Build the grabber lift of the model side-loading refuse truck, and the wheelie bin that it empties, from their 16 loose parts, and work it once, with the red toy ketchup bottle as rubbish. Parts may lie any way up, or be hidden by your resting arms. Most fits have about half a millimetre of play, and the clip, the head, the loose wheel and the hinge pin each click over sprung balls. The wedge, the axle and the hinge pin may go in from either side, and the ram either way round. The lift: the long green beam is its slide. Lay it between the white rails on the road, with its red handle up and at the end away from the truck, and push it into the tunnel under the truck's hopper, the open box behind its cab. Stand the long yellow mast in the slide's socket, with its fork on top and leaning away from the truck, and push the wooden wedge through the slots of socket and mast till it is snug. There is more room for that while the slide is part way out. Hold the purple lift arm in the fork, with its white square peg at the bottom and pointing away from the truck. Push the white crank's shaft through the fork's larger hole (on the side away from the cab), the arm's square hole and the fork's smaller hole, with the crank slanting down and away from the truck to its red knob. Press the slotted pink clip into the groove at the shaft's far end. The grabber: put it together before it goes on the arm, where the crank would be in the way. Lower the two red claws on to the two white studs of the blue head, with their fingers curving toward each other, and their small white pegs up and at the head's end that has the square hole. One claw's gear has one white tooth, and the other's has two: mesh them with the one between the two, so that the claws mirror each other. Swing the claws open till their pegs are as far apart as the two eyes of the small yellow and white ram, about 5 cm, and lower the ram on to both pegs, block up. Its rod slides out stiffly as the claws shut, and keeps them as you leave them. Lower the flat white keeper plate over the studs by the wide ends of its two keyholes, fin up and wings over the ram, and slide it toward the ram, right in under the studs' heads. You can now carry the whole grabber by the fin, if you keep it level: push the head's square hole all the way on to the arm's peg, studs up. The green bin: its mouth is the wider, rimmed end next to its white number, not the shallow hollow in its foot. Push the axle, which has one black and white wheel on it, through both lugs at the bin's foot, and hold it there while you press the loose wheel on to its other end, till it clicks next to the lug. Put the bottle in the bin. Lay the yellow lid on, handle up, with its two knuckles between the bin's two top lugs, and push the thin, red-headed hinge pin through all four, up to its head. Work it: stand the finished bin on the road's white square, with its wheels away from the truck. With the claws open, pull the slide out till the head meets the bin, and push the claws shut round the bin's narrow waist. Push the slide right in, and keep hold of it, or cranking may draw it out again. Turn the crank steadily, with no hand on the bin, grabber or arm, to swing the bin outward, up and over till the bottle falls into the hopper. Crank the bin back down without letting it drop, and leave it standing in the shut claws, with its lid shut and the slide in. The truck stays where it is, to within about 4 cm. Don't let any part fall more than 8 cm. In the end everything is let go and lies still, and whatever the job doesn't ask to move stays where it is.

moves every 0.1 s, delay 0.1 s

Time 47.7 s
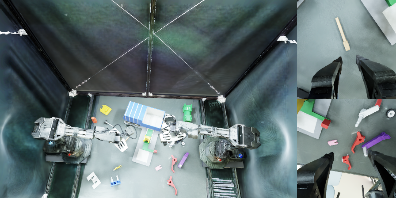C564 R544773307493598483597510520059 L464796313512598518561507421024

R522518489501492501500 L500510507501490500500
R522519488501492500500 L500509508501490500500
R518516490501493500500 L500508507501492500500
R515514491501494500500 L500507506501493500500
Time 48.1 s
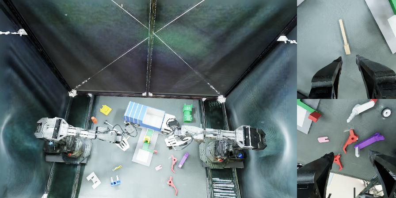C564 R550777304493598484595511528059 L465799314511597520569507428024

R510510494501496500500 L499505505501495501500
R505506497 L499507505501495501500
R503504498 L499508506501494500500
R502503499 L500508506501494500500
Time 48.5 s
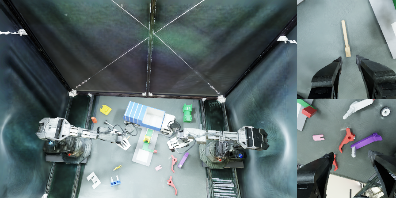C564 R552779302493599484595512530059 L466801315509597521573507433024

R502503499 L500509506501494500500
R502503499 L499509506501494500500
R501502500 L499509506501493500500
L498507506501495501500
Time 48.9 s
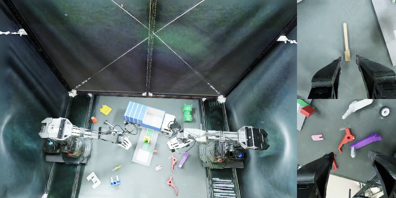C564 R552780302494599484594511531059 L467804316508597522579507439024

L497505504501497501500
L497503503
L498501503
L497501503
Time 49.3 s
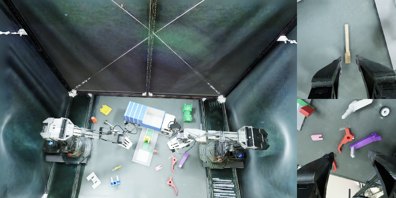C564 R552780302494599484594511531059 L467805316508597523580507440024

L497501503
L497501503
L498501502
L498501501
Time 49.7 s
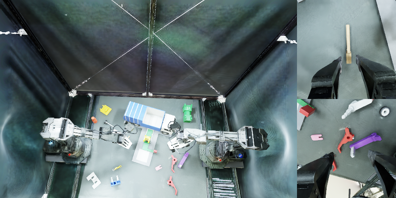C564 R552780302494599484594511531059 L466805316507597523580508440024

hold
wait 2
L502503500
L504506500500502500500
L505512501
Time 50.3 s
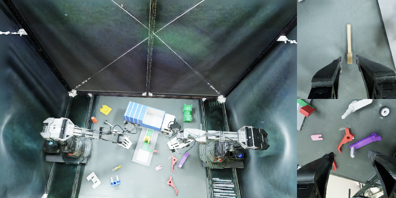C564 R552780302494599484594511531059 L466807317507597523580508440024

L505515502
L503516503
L502511502
L501509501
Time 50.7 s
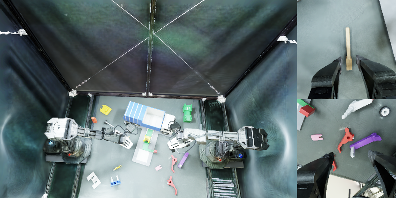C564 R552780302494599484594511531059 L467811317507597523579508439024

L501508501
L501508501
L501508502
L501509502
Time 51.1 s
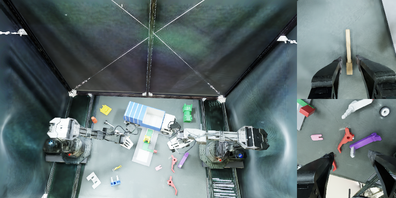C564 R552780302494599484594511531059 L468814318507597523579508439024

L501509502
L501506501
L501503500
hold
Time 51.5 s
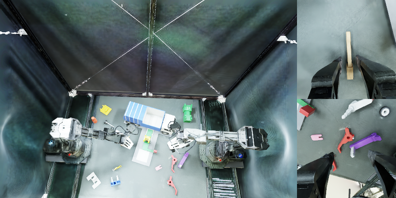C564 R552780302494599484594511531059 L468816318507597523579508439024

hold
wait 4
L500500500500500500476
L500500499499500500476
L499500499499500500489
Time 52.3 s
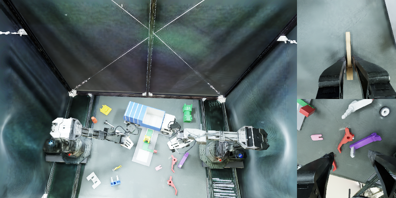C564 R552780302494599484594511531059 L468816318508597523579508439007

L500500500500500500493
L500500500500500500493
L500500500500500500493
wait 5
R497497496502498500469 L500494500
R494493492504497500469 L500489500
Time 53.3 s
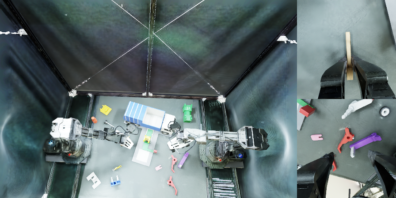C564 R552780302494599485594511532047 L468816318508597523579508440007

R491490489509492501482 L500480500
R489488488514487501500 L503472501
R489489488517485501500 L509466497498499490493
R488488489517485501500 L513463494496498483493
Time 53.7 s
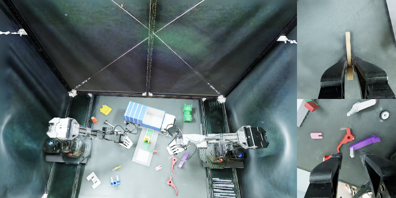C564 R550777297495600498589505546029 L467810318508597522580507440007

R488488490517485501500 L514467491494497479493
R487487490517485501500 L512472490493496479493
R488487490518485501500 L512474490492496479493
R488486490518486502500 L512475488492497478493
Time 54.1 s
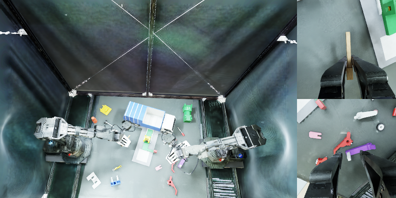C564 R547773293494598518578494563029 L471800314530594514581482445007

R487487490518486502500 L513475488493496478493
R487486490517486502500 L514474487493496478493
R487486490517485502500 L515473485493497478493
R487486490517485502500 L515473483492498478493
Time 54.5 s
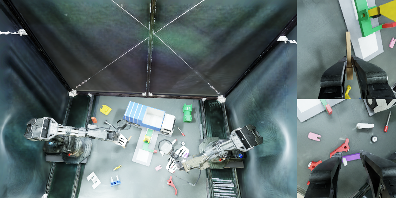C564 R544770289488593536565480573029 L475793310553585508577457452007

R487486490518485502500 L516473481493498479493
R487486489518485502500 L516473480493498479493
R487485489518485502500 L517472478493499479494
R487485489518485502500 L517470478492498478494
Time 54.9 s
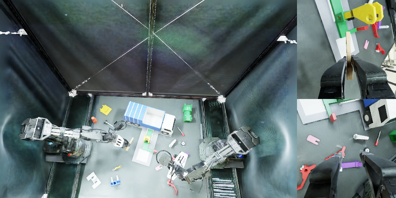C564 R540767284479583551550464579029 L480785304572570503565435460007

R486485489518485502500 L518469477492498478493
R486485489517485502500 L518468476492498478494
R487485489517485502500 L519468475493498479494
R487484488517485503500 L520467475493497479493
